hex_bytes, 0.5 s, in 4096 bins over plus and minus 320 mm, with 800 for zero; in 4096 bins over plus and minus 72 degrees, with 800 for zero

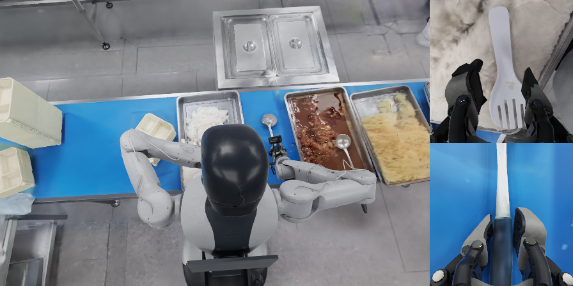R 337 1278 376, -2 69 72, 98 -14 16, 24. L 20 1177 234, 23 97 9, 36 0 -93, 45. Camera 1302, -1 95 30, 100 1 0

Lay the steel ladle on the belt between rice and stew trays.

8048037FF7F88067F89E17F080285C8158007BA9DF
